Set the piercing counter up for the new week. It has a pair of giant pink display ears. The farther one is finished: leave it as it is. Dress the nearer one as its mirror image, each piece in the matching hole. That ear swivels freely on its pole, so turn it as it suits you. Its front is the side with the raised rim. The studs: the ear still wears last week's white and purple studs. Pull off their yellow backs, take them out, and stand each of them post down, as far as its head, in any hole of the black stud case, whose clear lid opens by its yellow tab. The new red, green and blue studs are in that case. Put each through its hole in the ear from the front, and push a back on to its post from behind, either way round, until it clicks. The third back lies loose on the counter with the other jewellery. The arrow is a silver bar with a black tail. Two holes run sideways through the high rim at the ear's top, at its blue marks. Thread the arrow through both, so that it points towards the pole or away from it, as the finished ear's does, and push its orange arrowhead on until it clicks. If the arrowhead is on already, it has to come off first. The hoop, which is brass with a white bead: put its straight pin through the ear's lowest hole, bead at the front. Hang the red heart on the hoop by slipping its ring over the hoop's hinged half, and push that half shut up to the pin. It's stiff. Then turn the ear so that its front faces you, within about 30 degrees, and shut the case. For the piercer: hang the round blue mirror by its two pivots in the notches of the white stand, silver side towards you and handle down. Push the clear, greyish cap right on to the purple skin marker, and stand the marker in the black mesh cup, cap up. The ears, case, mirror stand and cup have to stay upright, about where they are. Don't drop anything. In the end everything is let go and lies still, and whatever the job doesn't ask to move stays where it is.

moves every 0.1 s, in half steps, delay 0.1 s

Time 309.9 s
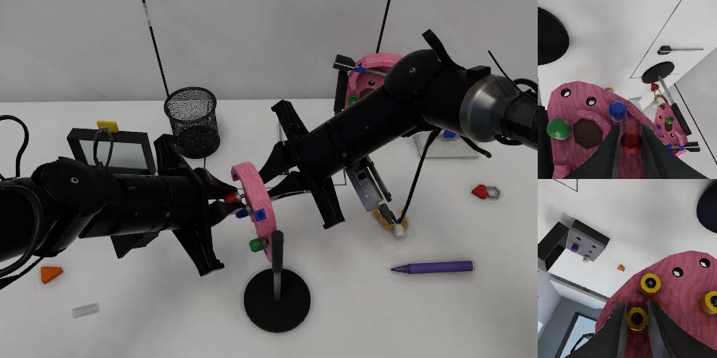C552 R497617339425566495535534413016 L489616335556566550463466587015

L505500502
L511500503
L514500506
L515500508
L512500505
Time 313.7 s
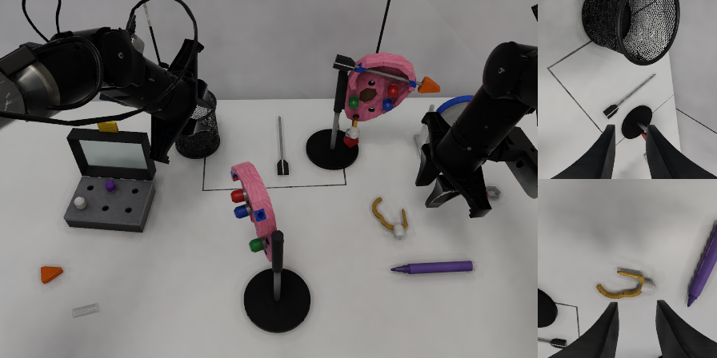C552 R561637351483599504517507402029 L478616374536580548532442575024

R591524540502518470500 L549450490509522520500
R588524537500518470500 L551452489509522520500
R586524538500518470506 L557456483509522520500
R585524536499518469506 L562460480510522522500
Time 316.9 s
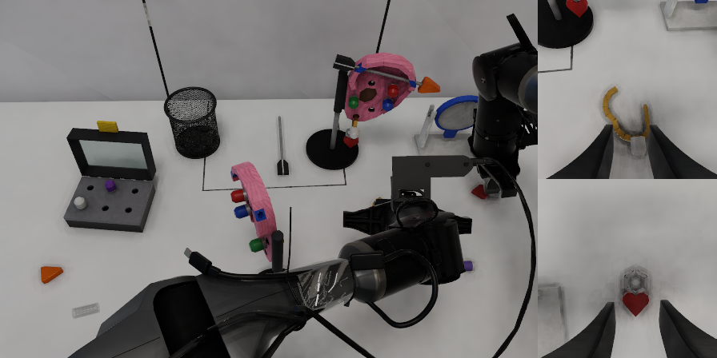C552 R591648366525597500495501400035 L548644348513574566599494487027

L509504500507506505500
L507500501509504504500
L508500502508504502500
L509502500506504503500
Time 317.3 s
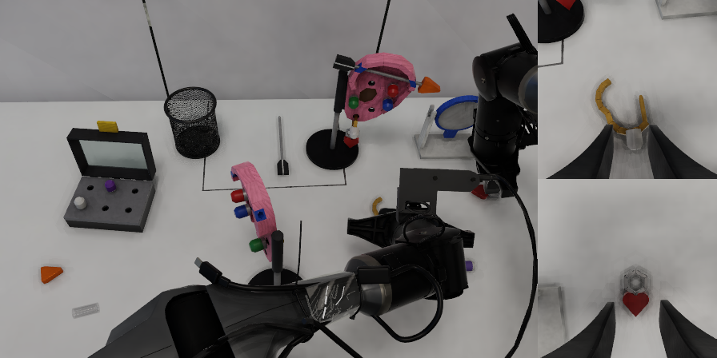C552 R591648366525597500495501400035 L549647346513573567599497483027

L509502500506504503500
L506496503505502502500
L503490505
L502486508
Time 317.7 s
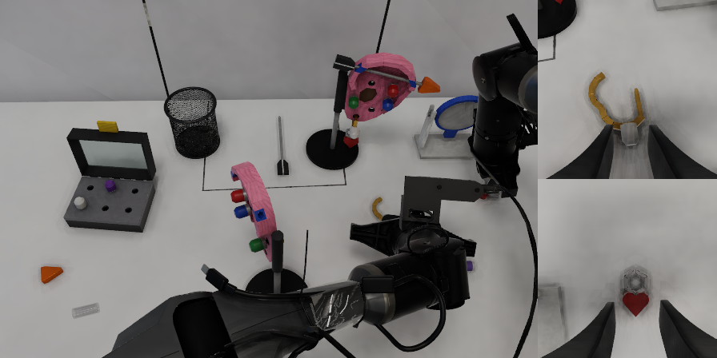C552 R591648366525597500495501400035 L550649345513573567598499481027

L500486509
L499486507
L498490505
L499492503
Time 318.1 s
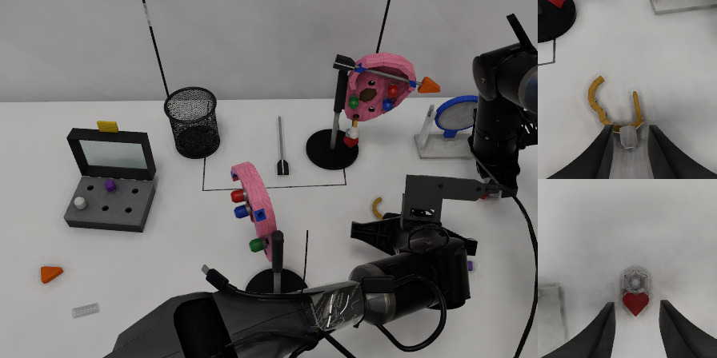C552 R591648366525597500495501400035 L550649346514572568598500481027

L499494503
L498494501
L498496501
hold
R502512499 L500508500
R503522501500504500500 L500518500
R504526500 L499524498
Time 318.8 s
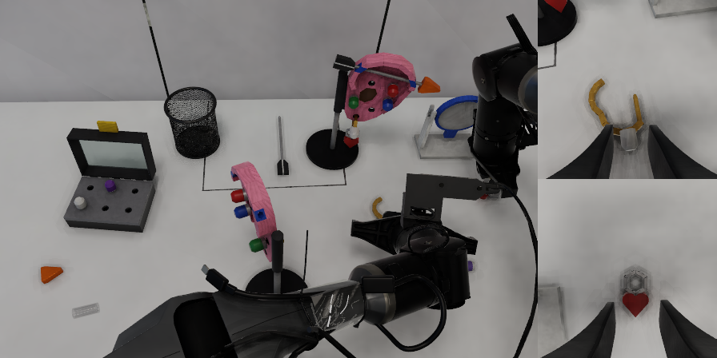C552 R591649365525597499495500400035 L550648346514571569598500481027

R504526503502504499500 L501528497
R504522503 L501532497
R501520502 L503534496
R501522502 L503536496
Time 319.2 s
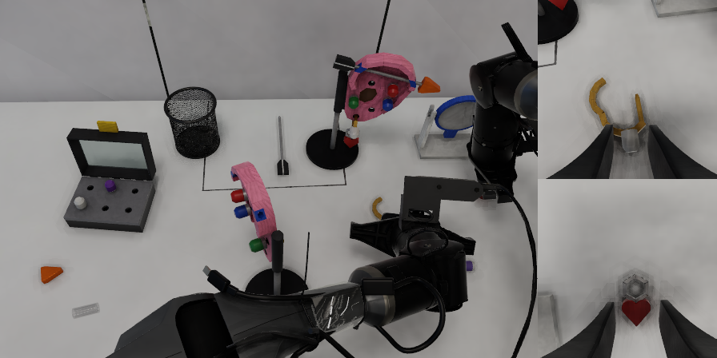C552 R592652366525597499493500400035 L550650347513571569598499482027

R501522502 L503534496
R500518500 L503528496
R500512500 L501522497
R500506500 L501518497
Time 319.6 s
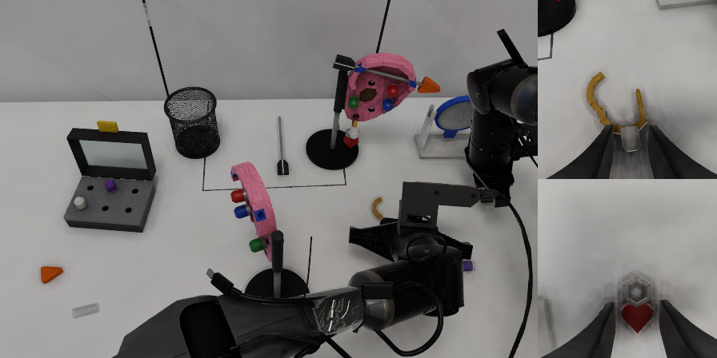C552 R592655366526597499493500400035 L550652346513571569598499482027

R500504500 L501516497
R500504500 L501516497
R500504500 L501516497
L501514497
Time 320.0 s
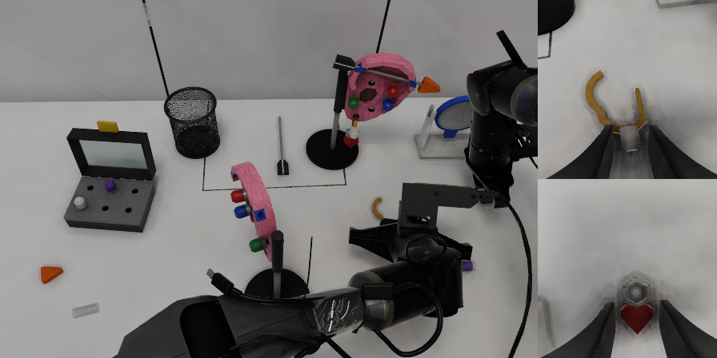C552 R592655366526597499493501400035 L550653346513571569598499482027

L499510498
L499504498
hold
hold
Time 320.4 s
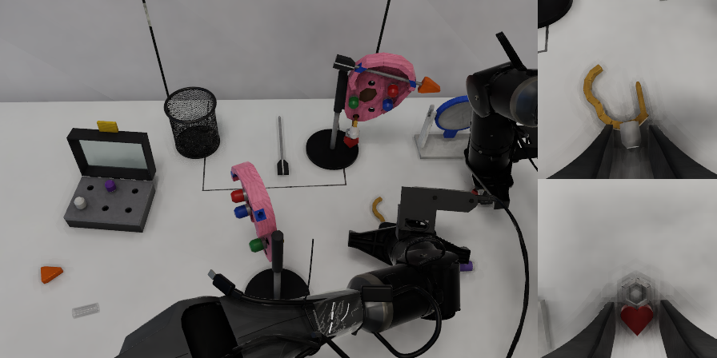C552 R592656365526597499493501400035 L550655346513571569598500481027

hold
hold
R500500500500502500465 L500498500500502500473
R500500500500502500465 L500498500500502500473
R500500500500500500476 L501498502500500500486
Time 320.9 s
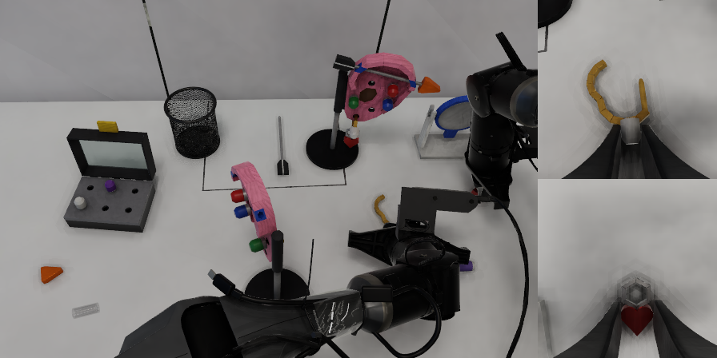C552 R592656365526597499493501400025 L550655346513571569598500481015

R500500500500500500476 L501498502500500500486
R500500500500500500476 L501498502500500500486
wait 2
R499456498500498500490 L499454498
R496412497503496501490 L495412496497502499490
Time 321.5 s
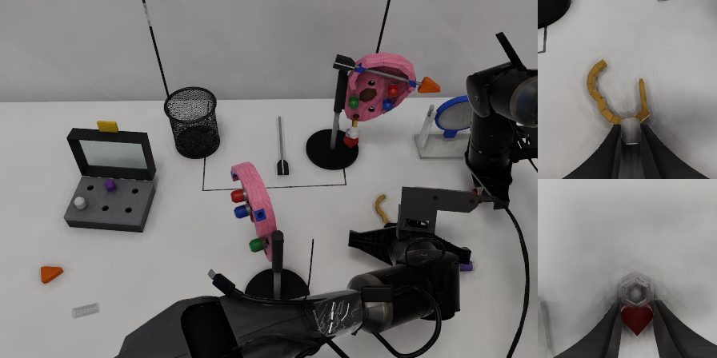C552 R592655365526597499492501400025 L550654346514571569598500480015

R492416493507486501490 L490392485490508498490
R483436493513478500490 L487386475485512497490
R478470489515472499490 L480400472480514497490
R476486488515468499490 L473418467478516498490
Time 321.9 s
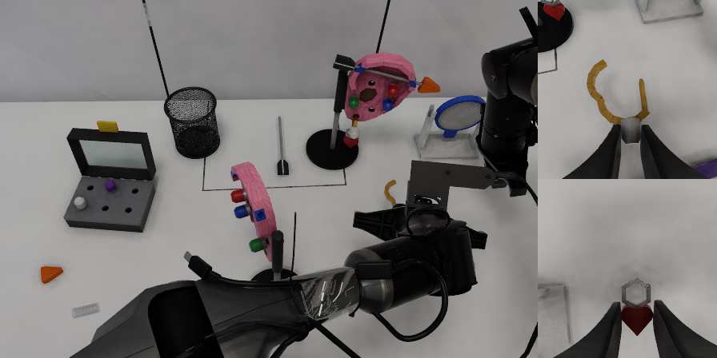C552 R592644364526596504498505400025 L551639343519575564597496475015

R473486492517466498490 L468428461478518498490
R476482493519468497490 L466432462478520498490
R476480493519468497490 L466432457481524494490
R472480490519466497490 L464432454484526491490
